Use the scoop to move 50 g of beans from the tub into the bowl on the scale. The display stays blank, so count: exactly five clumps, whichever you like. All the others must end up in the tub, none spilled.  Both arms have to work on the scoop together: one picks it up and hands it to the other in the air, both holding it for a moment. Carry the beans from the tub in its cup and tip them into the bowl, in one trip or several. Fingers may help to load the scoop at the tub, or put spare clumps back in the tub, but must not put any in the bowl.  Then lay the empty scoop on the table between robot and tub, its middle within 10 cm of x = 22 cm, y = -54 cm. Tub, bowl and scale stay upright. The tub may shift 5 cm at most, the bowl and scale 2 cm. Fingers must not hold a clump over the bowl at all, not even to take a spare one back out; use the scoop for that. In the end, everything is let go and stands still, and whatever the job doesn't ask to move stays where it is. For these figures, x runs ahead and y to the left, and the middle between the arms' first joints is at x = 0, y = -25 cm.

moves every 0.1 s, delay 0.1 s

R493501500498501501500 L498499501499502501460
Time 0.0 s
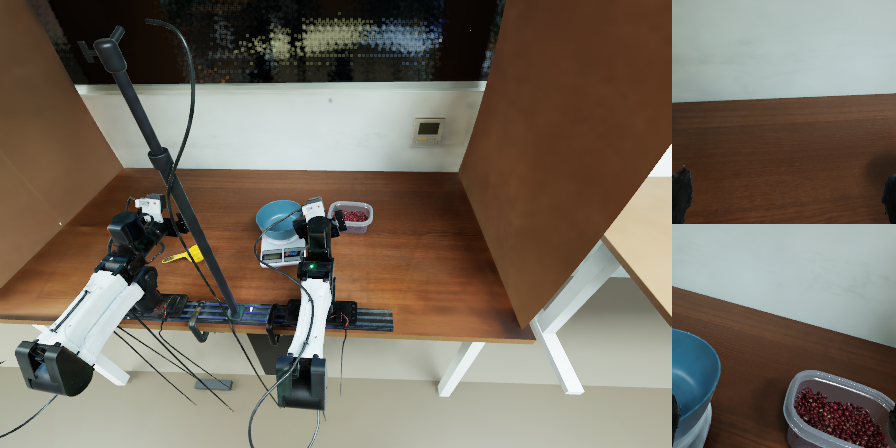C542 R483652431490511599598481511095 L370651436513505599599501487096

R486501500496502502500 L496498503498504501460
R477501500492506504500 L492495506497509502470
R476498500489512506500 L493488506497516503488
R487490501492516506500 L501481504499519503494
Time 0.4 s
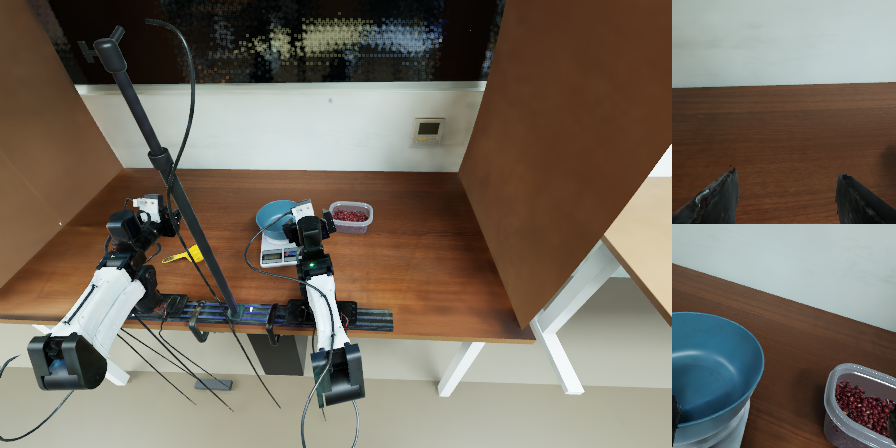C542 R471657430481521596596483522095 L364655438510513599599500490048

R493483503494522507500 L509474503501524504500
R488481504495523509500 L508471504502525505500
R481481504495520511500 L503472505502524505500
R479482504495521512500 L501472506503524506500
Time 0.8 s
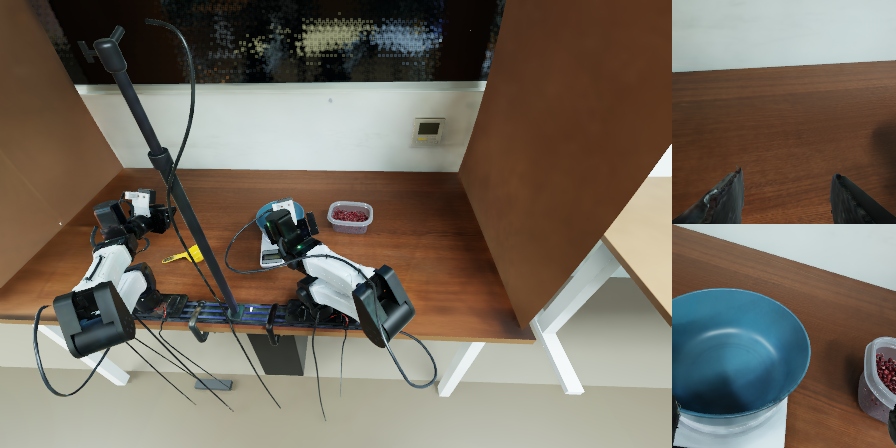C542 R460659429489537592597484518095 L361655440524521595597497476045

R474482504495520514500 L499472506504524507500
R469481505496518516500 L497473506504523508500
R466482506496517518500 L495472507506522509500
R461484505495516518500 L492471509507522510500
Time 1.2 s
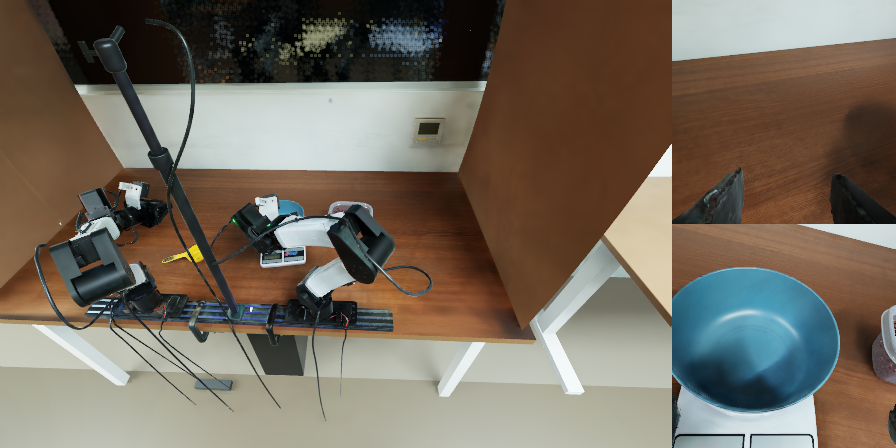C542 R451661428502551586599485506095 L359653442542529586591492459045

R459484505496514519500 L489472510508520510500
R456486504495514519500 L486471511510520512500
R454489503493513518500 L484472512511520512500
R452492503493511517500 L483474514512519513500
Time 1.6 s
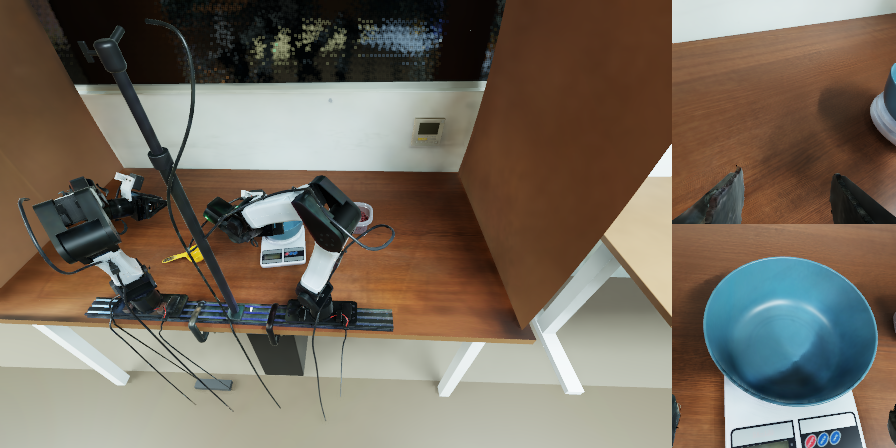C542 R440660428509560579600492495095 L356651443558536573581484443045

R451495501491511517500 L481476515514517514500
R450496500490510516500 L481478514513516513500
R450497500490510516500 L481481513511515511500
R450500499490509515500 L483486512511512510500
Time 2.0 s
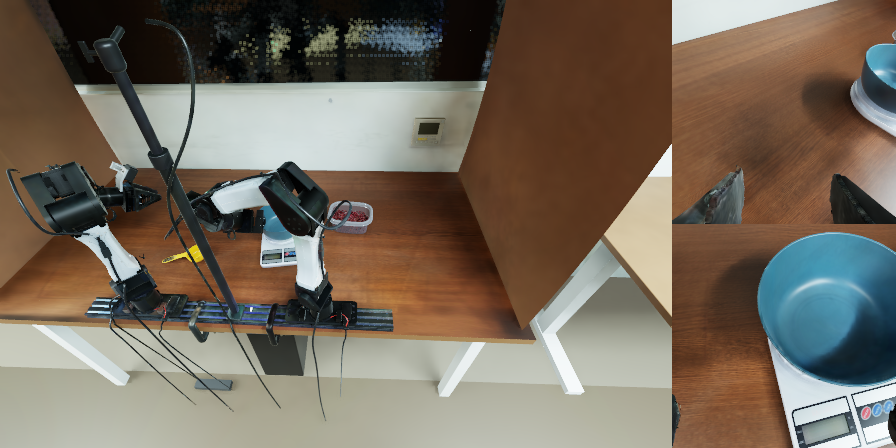C542 R426659428511570570599500485095 L353646445569539561570486430045

R450503498489509513500 L484489511511509510500
R450506498489508512500 L487490508509506508500
R450509497489507512500 L489491507507503506500
R451511497490507511500 L491492505506501505500
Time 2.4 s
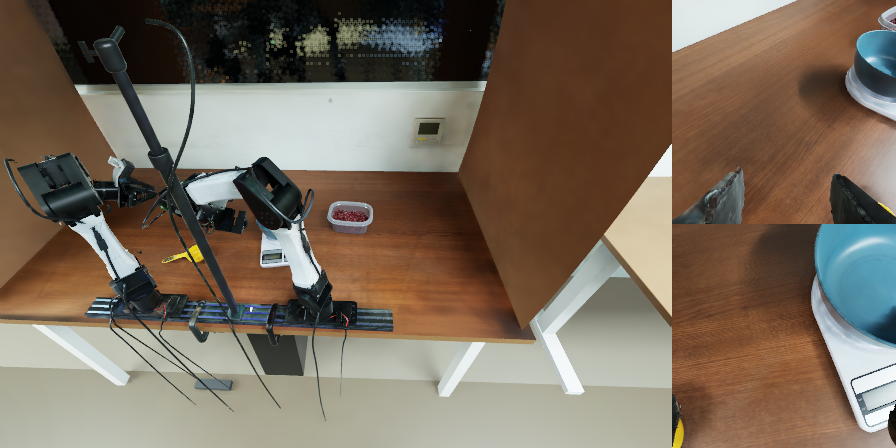C542 R412661428510579560597506476095 L350645447573541555563493423045

R451512496490507510500 L492492504505500503500
R451513496490507510500 L493492504504500502500
R451514496489506509500 L493492504504499501500
R452514496489506509500 L495494504503499501500
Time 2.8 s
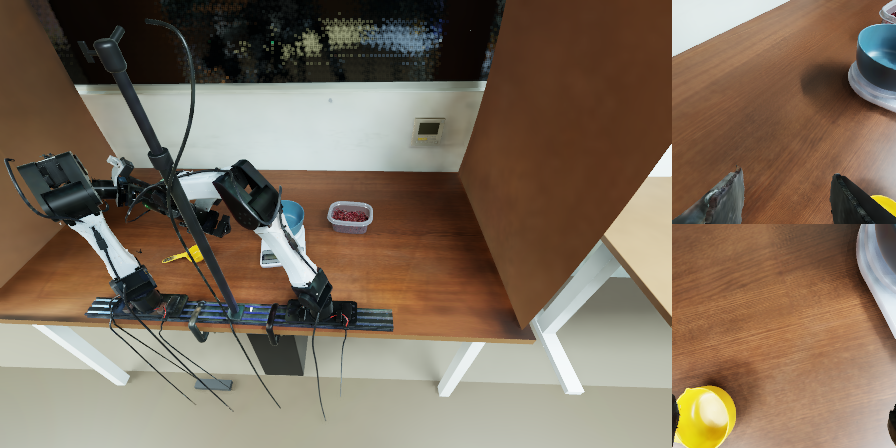C542 R398666428508586550594509468095 L349644448572542555562497422045

R464510496493504507500 L497496502
R468509495494504507500 L499497502
R470507495494504506500 L499498501
R469507497494504506500 L500498501
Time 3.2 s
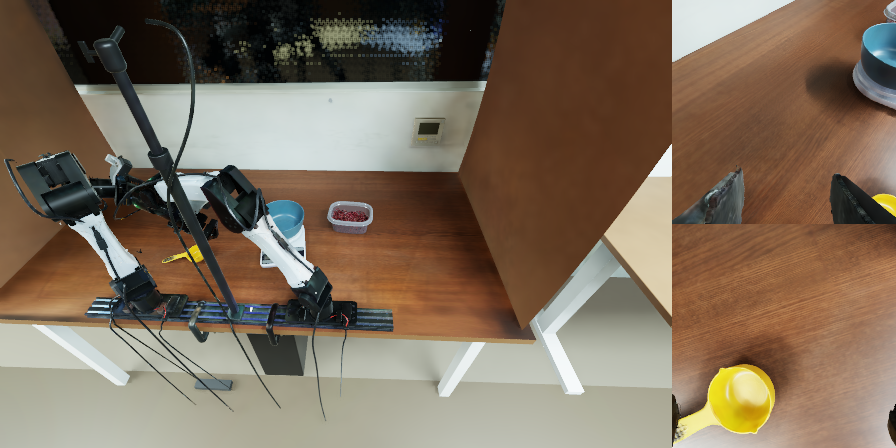C542 R387670427506591541592511463095 L348644448572542556562498422045

R473509496495503504500 L500498501
R477508496496502504500
R481505496497502504500
R484503497497501503500
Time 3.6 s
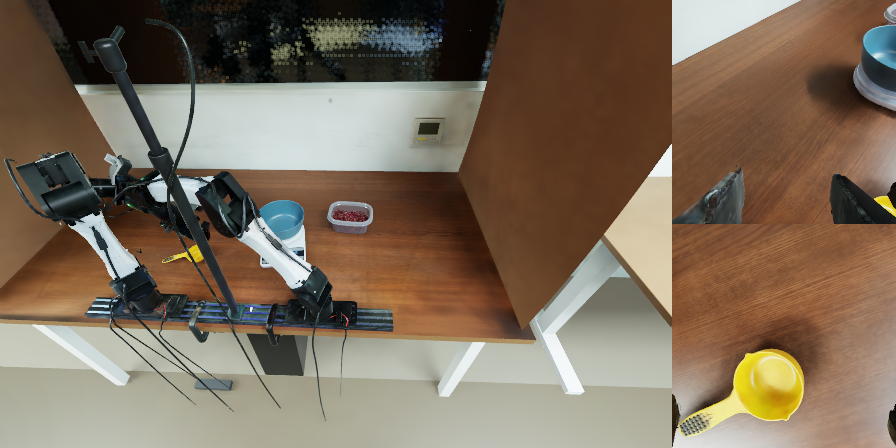C542 R381673427504593536591511459095 L348643448572541557562499422045

R485503497498501503500
R484504497498501502500
R485505497498501502500
R485506498498501502500
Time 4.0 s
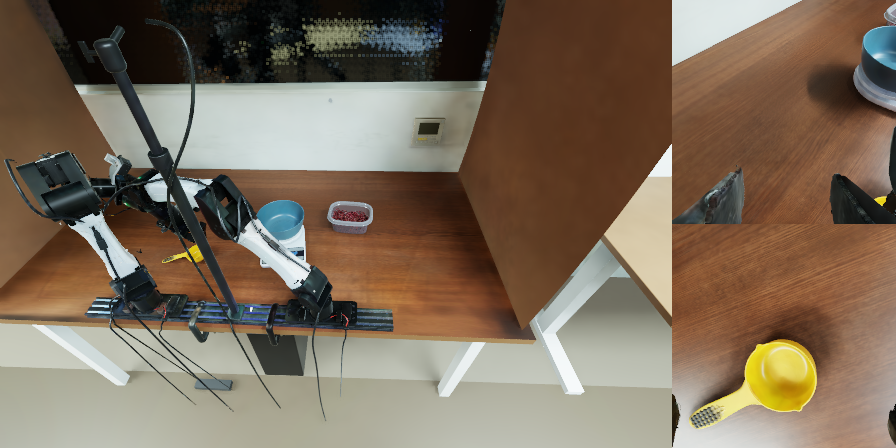C542 R378673427503594533590512458095 L348643448572541557563499422045

R488505497
R491503497
R493502497
R494501497
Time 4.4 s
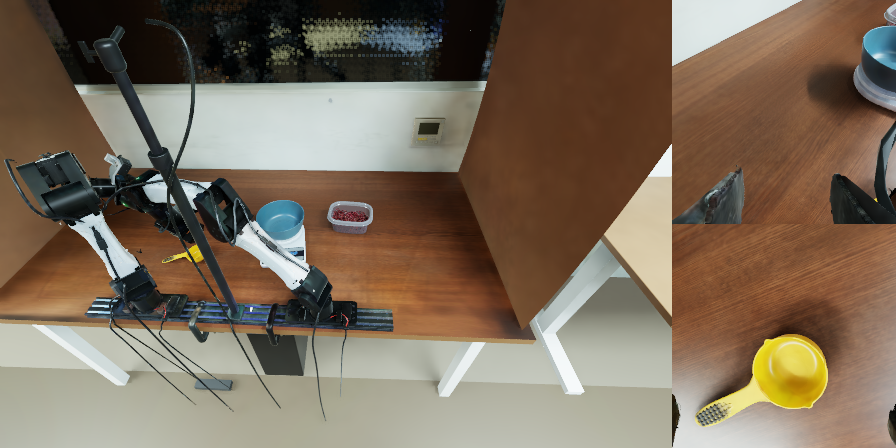C542 R376674426503595531589511457095 L348643448572541557563499422045

R494501498
R494501498
R495501498
R498502498
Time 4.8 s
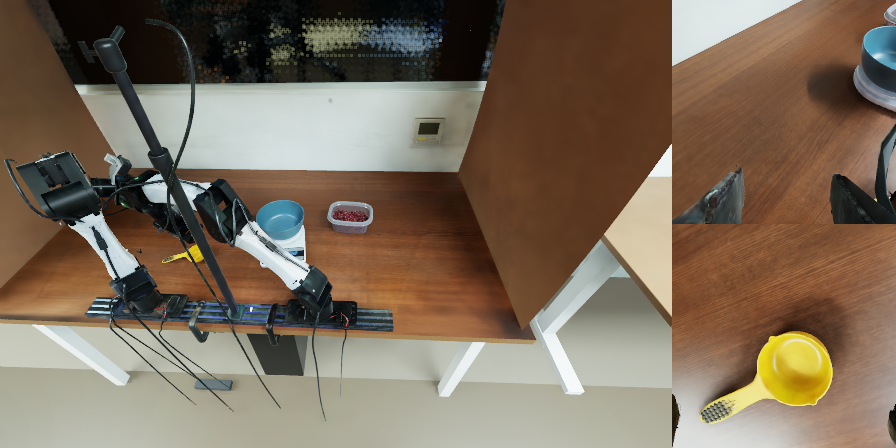C542 R375674426502595531589512457095 L348643448572541557563499422045

hold
hold
hold
R500501500500498499493
R501502500500495499493
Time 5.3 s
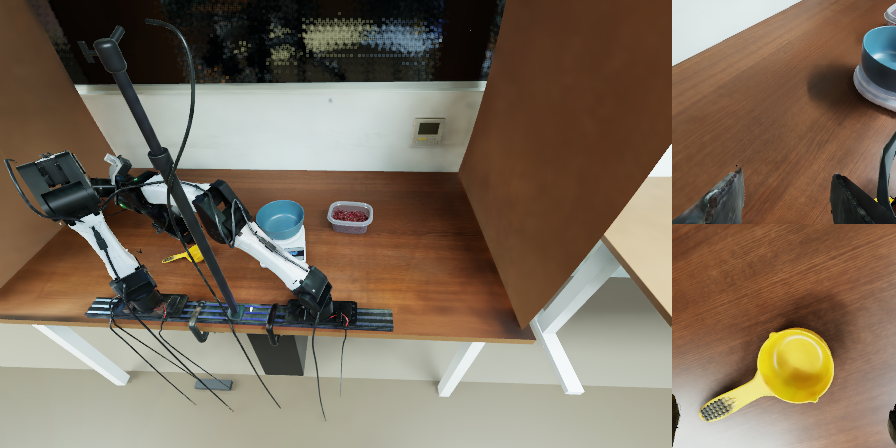C542 R374674426502595531589512457094 L348643448572541557563499422045

R501504500500488497500
R502506499499482495500
R502500499499477495500
R502495499499473496500
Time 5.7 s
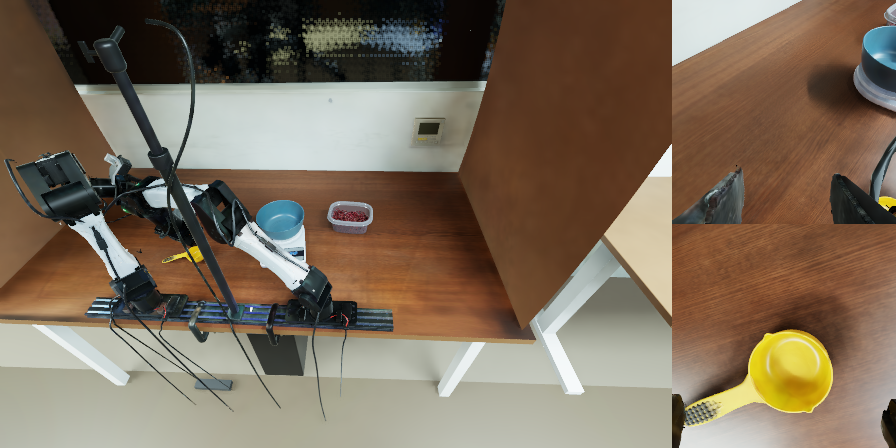C542 R374679425503595530594508466089 L348643448572541557563499422045

R502490499499472496500
R502486500499471497500
R501486501499471497500
R503488502499471497500
